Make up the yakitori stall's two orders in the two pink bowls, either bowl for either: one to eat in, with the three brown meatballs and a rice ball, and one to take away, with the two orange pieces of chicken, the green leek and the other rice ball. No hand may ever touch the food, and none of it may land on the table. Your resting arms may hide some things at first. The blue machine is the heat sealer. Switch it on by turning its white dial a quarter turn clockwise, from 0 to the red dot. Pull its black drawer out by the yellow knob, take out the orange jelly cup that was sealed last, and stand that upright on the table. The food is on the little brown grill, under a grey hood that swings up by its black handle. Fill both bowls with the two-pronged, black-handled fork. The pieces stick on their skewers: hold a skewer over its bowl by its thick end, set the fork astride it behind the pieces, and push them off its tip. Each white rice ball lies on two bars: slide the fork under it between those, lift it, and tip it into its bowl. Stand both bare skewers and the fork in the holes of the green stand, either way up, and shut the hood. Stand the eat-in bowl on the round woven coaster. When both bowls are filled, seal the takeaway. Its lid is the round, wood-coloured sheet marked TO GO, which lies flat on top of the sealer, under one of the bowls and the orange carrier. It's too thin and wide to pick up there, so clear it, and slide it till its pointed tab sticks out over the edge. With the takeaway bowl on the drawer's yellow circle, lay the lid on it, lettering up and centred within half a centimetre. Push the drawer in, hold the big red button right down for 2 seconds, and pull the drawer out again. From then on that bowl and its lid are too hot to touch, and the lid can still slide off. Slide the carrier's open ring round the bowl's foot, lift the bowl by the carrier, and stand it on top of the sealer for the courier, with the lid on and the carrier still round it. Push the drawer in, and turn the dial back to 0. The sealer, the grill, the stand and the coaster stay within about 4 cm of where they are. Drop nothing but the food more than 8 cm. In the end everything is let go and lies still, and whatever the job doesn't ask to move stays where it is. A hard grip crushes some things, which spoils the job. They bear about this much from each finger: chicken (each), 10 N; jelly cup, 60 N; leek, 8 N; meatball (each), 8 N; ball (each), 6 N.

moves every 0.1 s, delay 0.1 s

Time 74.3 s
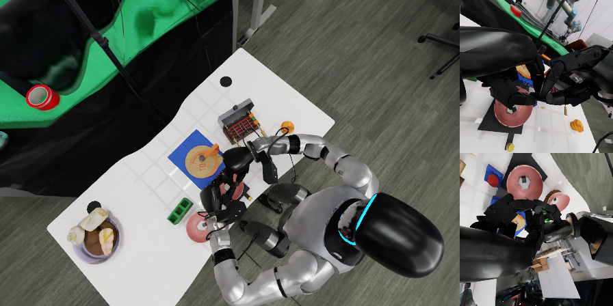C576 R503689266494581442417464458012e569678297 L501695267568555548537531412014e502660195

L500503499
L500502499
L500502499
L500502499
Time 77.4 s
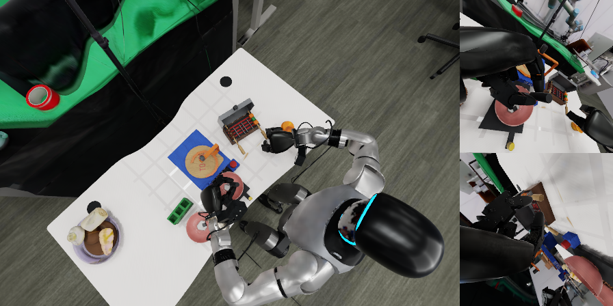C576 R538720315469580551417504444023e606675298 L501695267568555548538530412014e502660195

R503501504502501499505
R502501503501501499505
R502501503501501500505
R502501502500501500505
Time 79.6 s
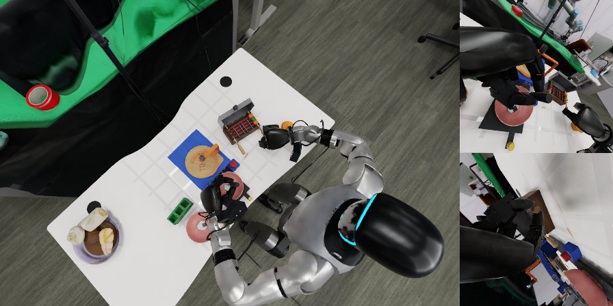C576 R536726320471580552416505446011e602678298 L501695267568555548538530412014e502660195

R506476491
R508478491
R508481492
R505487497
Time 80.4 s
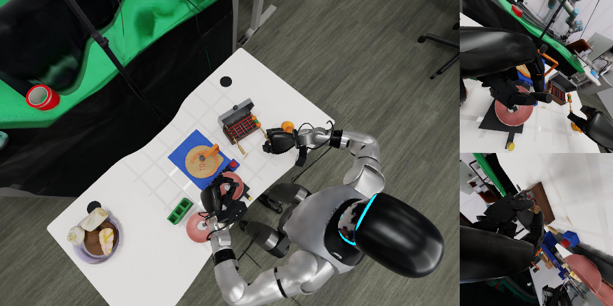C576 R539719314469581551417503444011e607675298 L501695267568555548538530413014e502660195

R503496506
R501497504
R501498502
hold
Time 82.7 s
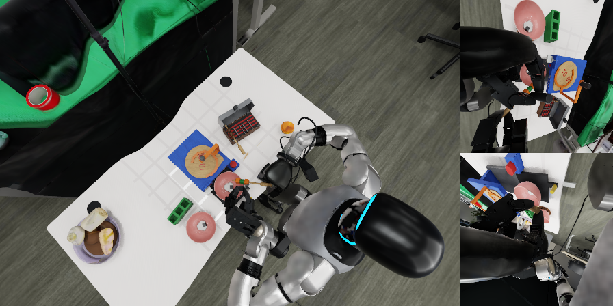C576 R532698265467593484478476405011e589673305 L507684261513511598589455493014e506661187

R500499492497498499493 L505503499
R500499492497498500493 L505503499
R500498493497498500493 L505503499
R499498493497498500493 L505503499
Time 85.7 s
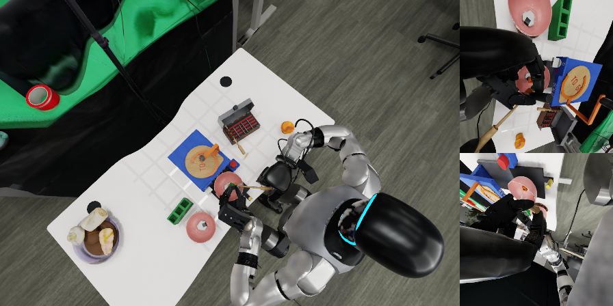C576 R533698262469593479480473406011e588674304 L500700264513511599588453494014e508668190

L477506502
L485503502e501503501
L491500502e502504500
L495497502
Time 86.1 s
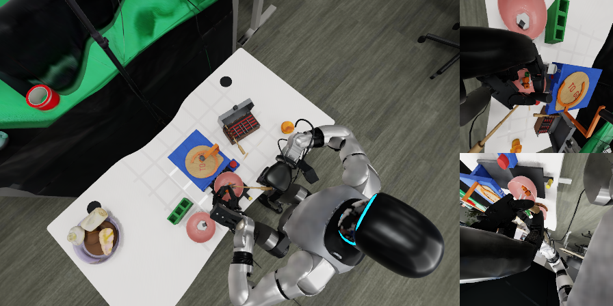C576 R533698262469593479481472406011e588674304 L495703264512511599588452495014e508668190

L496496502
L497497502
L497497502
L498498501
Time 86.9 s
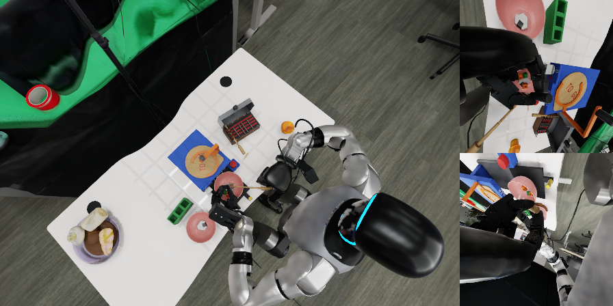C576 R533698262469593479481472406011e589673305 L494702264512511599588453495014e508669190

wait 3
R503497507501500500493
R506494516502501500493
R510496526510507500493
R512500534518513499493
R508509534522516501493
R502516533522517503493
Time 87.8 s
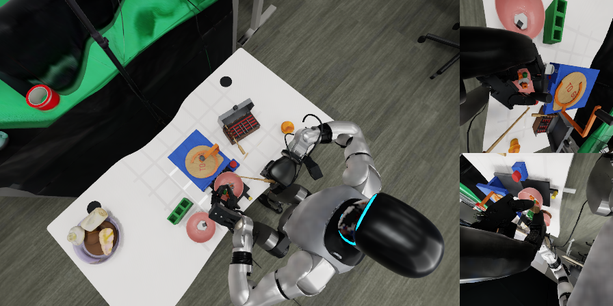C576 R536698271468595497470487405011e594671305 L494702264512511599588453495014e508669190

R490533531520517507493
R481546530519517510493
R477558525516515514493
R480563521514513517493
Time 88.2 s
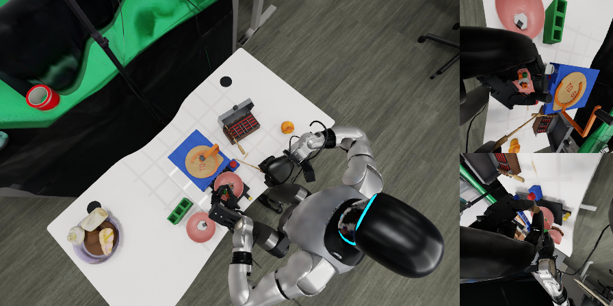C576 R531712279460589521452500412011e598676301 L494702264512511599588453495014e508669190

R489558518511511516493
R496550515509509514493
R500540510506505508493
R501534505504501503493
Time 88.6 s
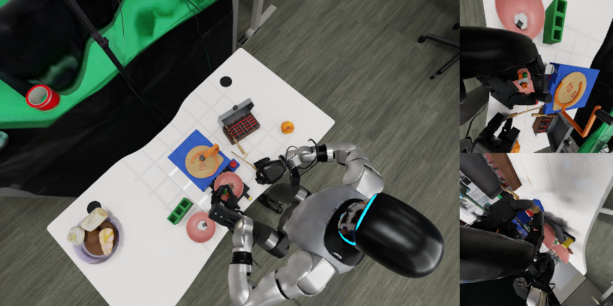C576 R527730284450579534441497419011e598685293 L494702264512511599588453495014e508669190

R503527501e490502500
R503522499e490500503
R503513497
R506510500
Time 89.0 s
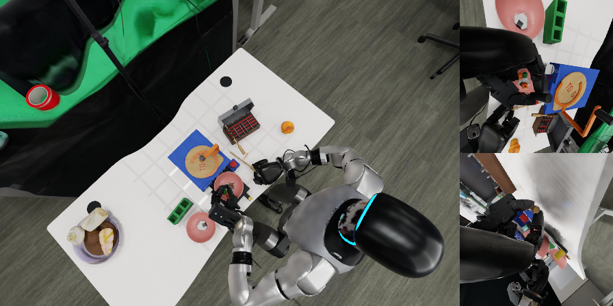C576 R527737285449579536441498419011e595687291 L494702264512511599588453495014e508669190

R504503497500499500525
R503502497500499500525
R502502497500499500518
R503502497500498499513
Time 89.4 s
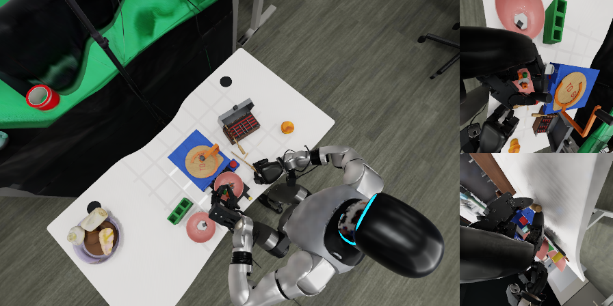C576 R527738285449578535441498419021e595687291 L494702264512511599588453495014e508669190

R503502498500499499510
R502502498500499499508
R502502498501499499507
R502502498501499499506
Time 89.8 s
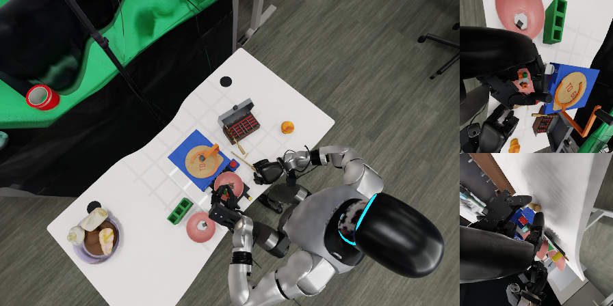C576 R527738285449578535441498419025e595687291 L494702264512511599588453495014e508669190

R502502498500499499506
R502502499500499499506
R502502499500499499505
R502502499500499499505
R502502499500500499505
R502502499500500499505
R501501499500500499505
R501501499500500499505
R501501499500500499505
R506491496500500499505
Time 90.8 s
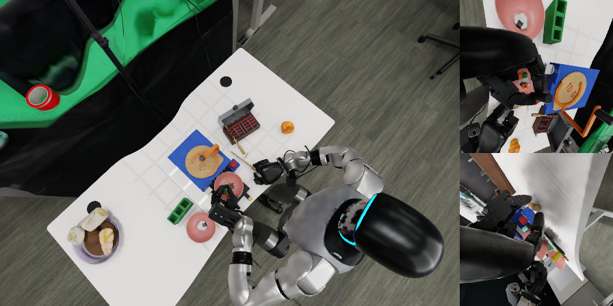C576 R527738285448578535441498419025e596687291 L494702264512511599588453495014e508669190

R511480493500500499505
R509473495500500501505
R501468502500503504505
R483467518501511503505e495487516
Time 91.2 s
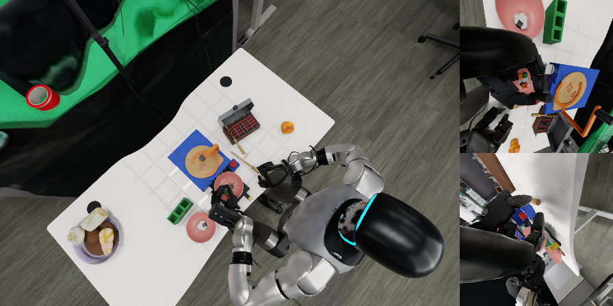C576 R532732281450580534443499418026e598684294 L494702264512511599588453495014e508669190

R469466531501517502505e483489517
R461470539502522500505
R462476540501525498505
R466483535501523498505
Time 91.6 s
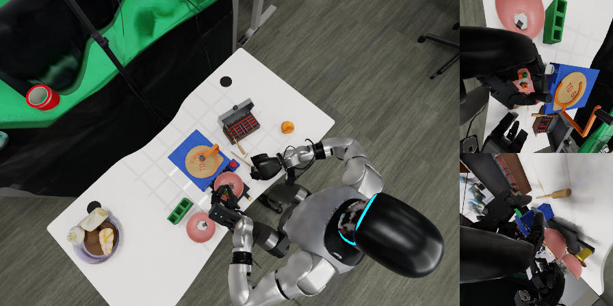C576 R523724290458579545430503429026e594682297 L494702264512511599588453495014e508669190

R472489528501519498505
R484493519501513499505
R490492512500507501505
R494491507500504503505
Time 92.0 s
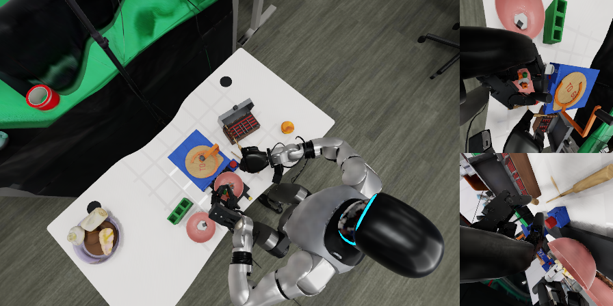C576 R516723297471580553419509443026e587683297 L494702264512511599588453495014e508669190

R493490506500503504505
R493490506500503504505
R493490506500503504505
R494492505500502503505
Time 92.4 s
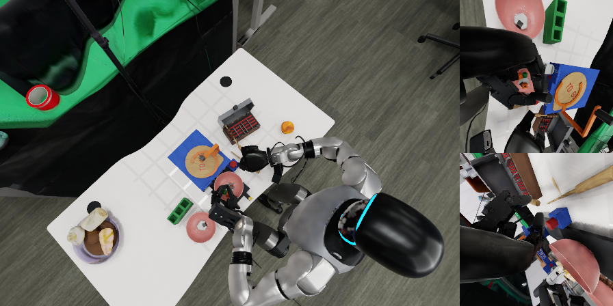C576 R515722298471580553418508444026e587683297 L494702264512511599588453495014e508669190

R496495502500501502505
R498497501500500501505
R499499500500500501505
R500499500500500500505
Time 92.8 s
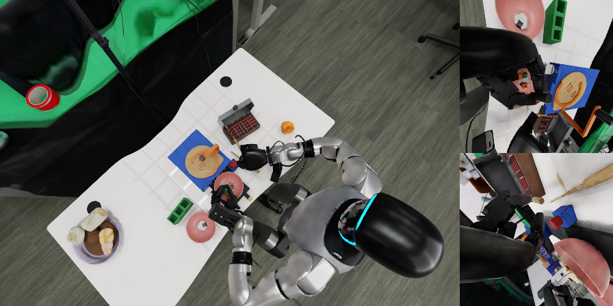C576 R514720299470579554417506445026e586683297 L494702264512511599588453495014e508669190

R500500500500500500505
R500500499500500500505
R500500500500500500505
R497505503500500500505
R495510507499500501505
R495514510500500501505
R496516511500500500505
R496514510
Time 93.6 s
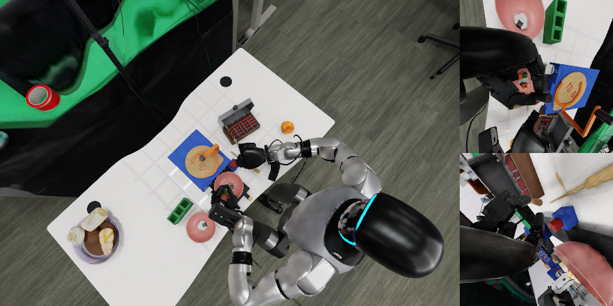C576 R512724301469579552416504445026e584683297 L494702264512511599588453495014e508669190

R497513508
R499509505501500499472
R500505502501500499472
R501502501501499499483
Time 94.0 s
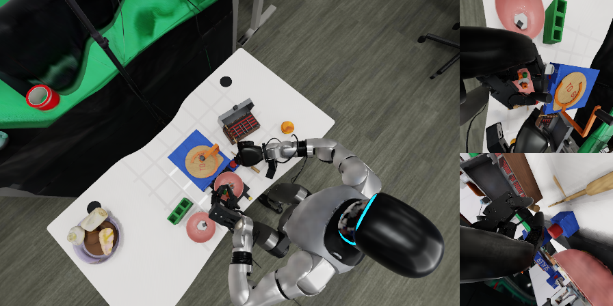C576 R511727304470580552416504446016e582684296 L494702264512511599588453495014e508669190

R501501500501499499493
R501501499501499499493
R500501499501499500493
R501493499
R501485500
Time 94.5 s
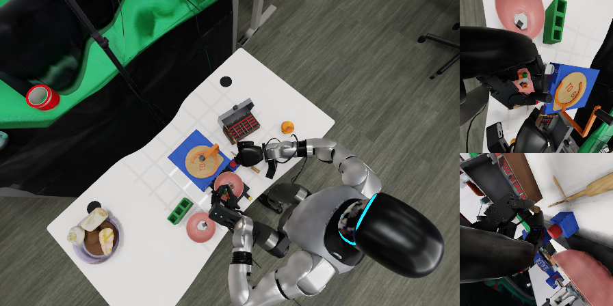C576 R511726303470580553416504446011e582683296 L494702264512511599588453495014e508669190

R501478498
R502475500
R505478500
R507481496
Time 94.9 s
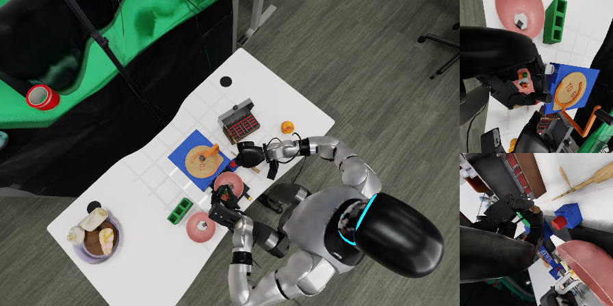C576 R511719301468579552418504444011e583682298 L494702264512511599588453495014e508669190

R506489498
R505495502
R504498506
R504499507
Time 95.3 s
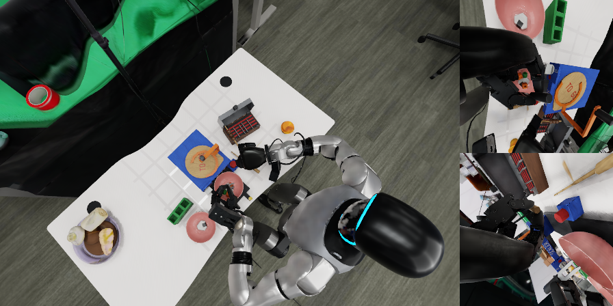C576 R511717299468579552418504443011e585681298 L494702264512511599588453495014e508669190

R504499507
R504500507
R502500505
R501500503
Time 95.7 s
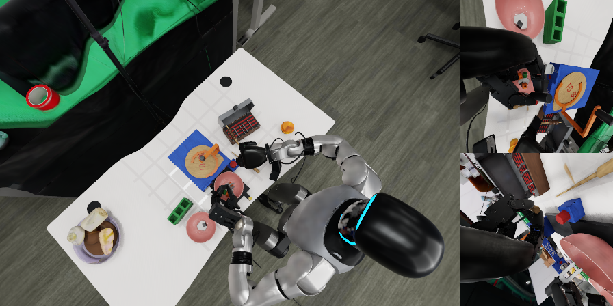C576 R512716300469579552417504444011e585681299 L494702264512511599588453495014e508669190

R501500502
hold
hold
hold
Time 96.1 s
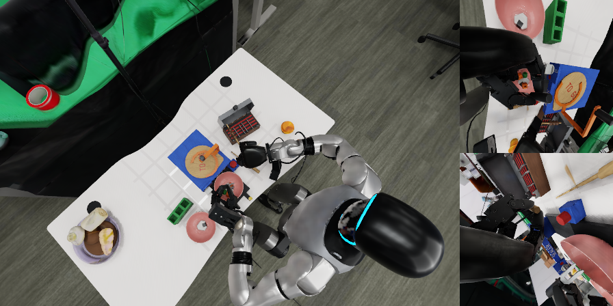C576 R512716300469579553417504445011e586681299 L494702264512511599588453495014e508668190

hold
R505490493496500497493 L493492498
R510480487491500495493 L486483496
R514465474485495492493 L482478495501501500490
R515455465482491490493 L483478497
R512449457481484490493 L480487495502507501490
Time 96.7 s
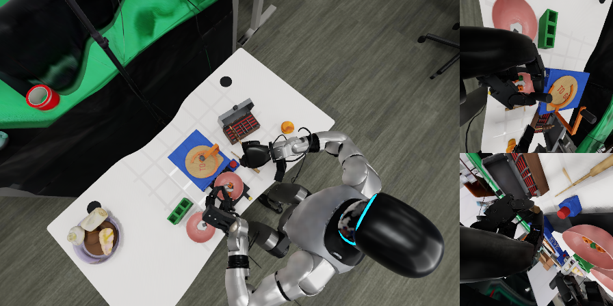C576 R517706295476588541418504442011e587677302 L488695263512511599589454494014e506663188

R508448453480480492493 L477495494503511502490
R506454450480476493493 L475501488502511502490e502498495
R504458448480474494493 L476501484501511502490e502499495
R500469445480473494493 L478499476498509501490
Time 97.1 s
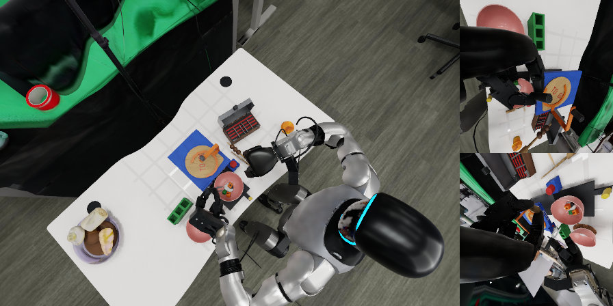C576 R519689279476596515436496424011e581671305 L481694259525508596587456480014e506659187

R495478441479473494493 L480498471496507500490
R492498438482475491493 L485493457488503499490
R490513439485478489493 L490487446483499499490
R486525441489482491493 L502486446480495498490
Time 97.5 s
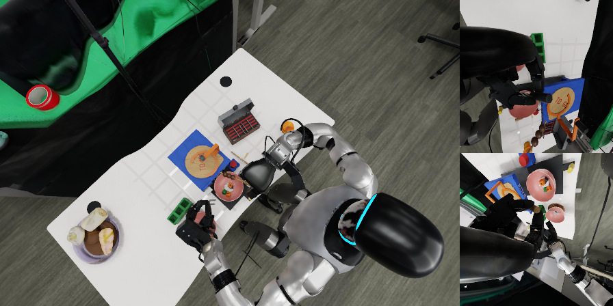C576 R516685259483598487460482410011e569670302 L475693244530522593587454483014e508652182

R483531443492486494493 L515490455481493497490
R480534445495489499493e468515462 L519498469484493498490
R479534447497491502493 L518502479487493499490
R481527453497492506493 L511502491494495499490
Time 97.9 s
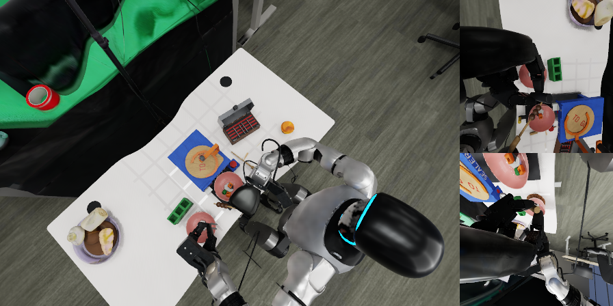C576 R509695239489596476472474408011e558675291 L480690231524540588587451499014e513640176

R484524459498493507493 L504501495498496500490
R489516466498494507493 L499502497
R494511470498494505493 L498502496
R498505481499495503493 L498503495
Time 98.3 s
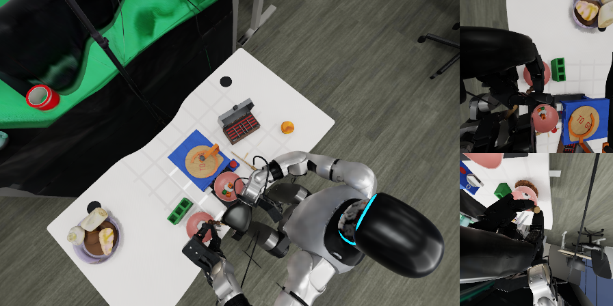C576 R504702229483595472478469407011e552676282 L481690231523541588587452500014e515638176

R501502487500496502493 L498503495
R503499490500497501493 L498502496
R504498489499496501493 L498500498
R504497489499496500493 L498500498
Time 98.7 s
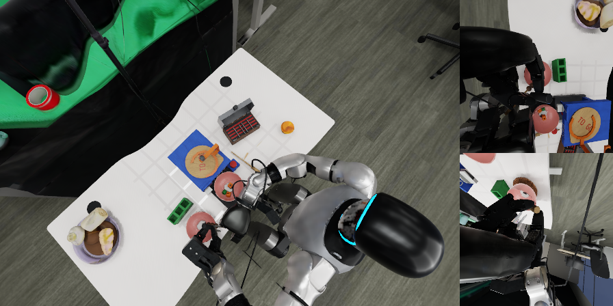C576 R503703228482595473479469407011e551676280 L481690230522542588587451502014e515638176

R504498490499496500493
R502498493
R501499496
R501499498
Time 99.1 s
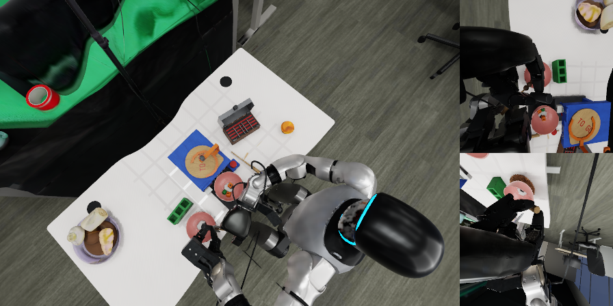C576 R504702226483594472482469407011e551676279 L481690230521542588587451502014e515638176

R501499498
R500499498
hold
hold
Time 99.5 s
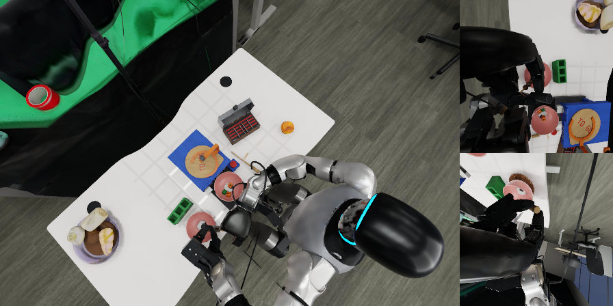C576 R504702225483594472482469407011e551675279 L481690230521542588587451502014e515638176

hold
hold
L501505498500500499490
L503509497500500498490
L504511497
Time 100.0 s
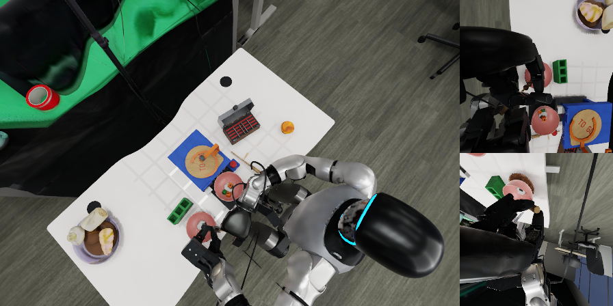C576 R504702225483594471482469407011e551675279 L481691229521542588587450503014e515638176

L506512499
L507512499
L508512500
L509512501501501499490
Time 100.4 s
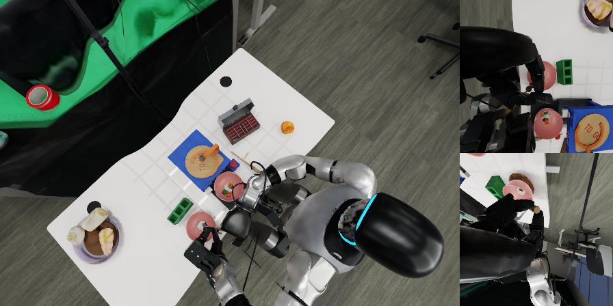C576 R504702225483594471482469407011e551675279 L483696228521542588586449504014e514640175

L510513501
L506513500
L502512501
L495511501
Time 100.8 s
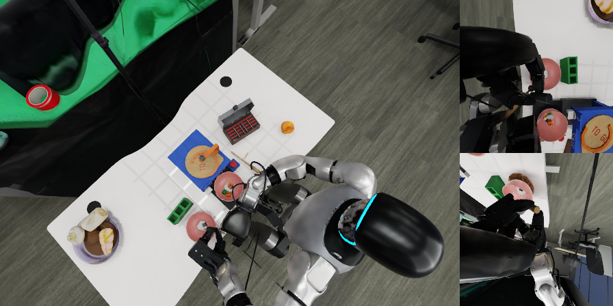C576 R504702225483594471482469407011e551675279 L485700228521541589585448503014e514642175

L490510501
L488509501
L487508501
L485509501
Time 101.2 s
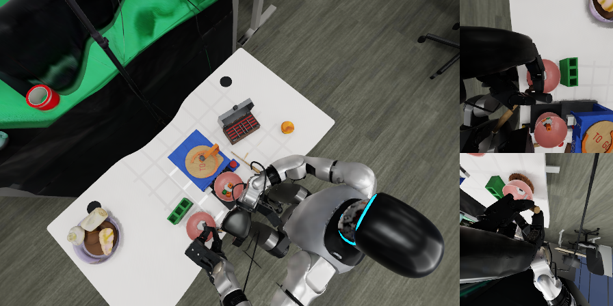C576 R504702225483594471482469407011e551675279 L481704228521541589585448503014e512646176

L483510501
L482510501
L482510500
L482510500e496518507
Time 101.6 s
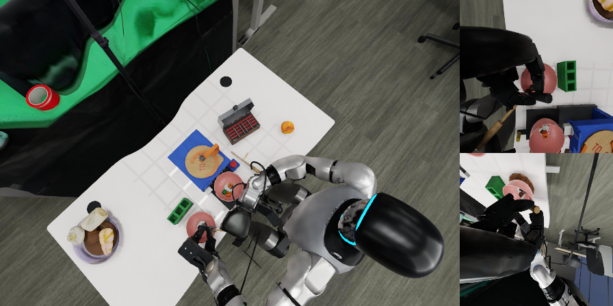C576 R504702225483594471482469407011e551675279 L475707228521540589585448503014e510651179

L482511500e496518509
L480507501
L480505501
L488503502
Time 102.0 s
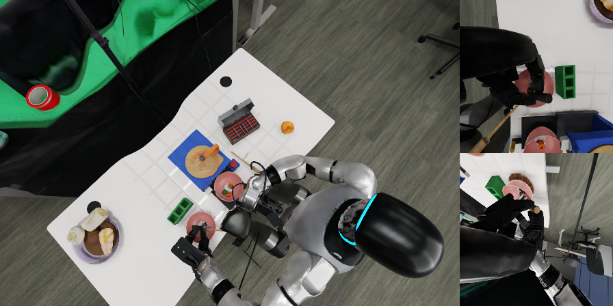C576 R504702225483594471482469407011e551675279 L469711228521541589585448503014e509656181

L495502501
hold
L500499504
L501499504
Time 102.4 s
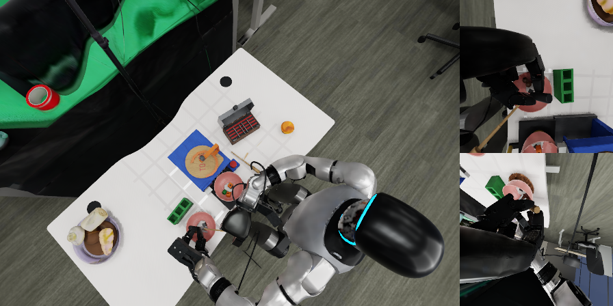C576 R504702225483594471482469407011e551675279 L467712227521541589585448504014e508658183

L501499504
L501498503
L500498502
L500499502
